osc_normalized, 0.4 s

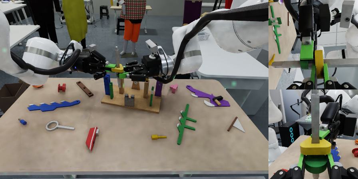R 467 44 230, -26 96 0, 96 26 3, 40. L 465 78 253, -26 -97 -1, -1 0 100, 14. Camera -75 5 557, 79 -3 -61, -2 -100 2

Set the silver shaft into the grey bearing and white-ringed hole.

[0.000, 0.000, 0.005, 0.000, 0.000, 0.000, 0.99, -0.006, 0.002, 0.008, -0.008, 0.001, -0.002, 0.34]
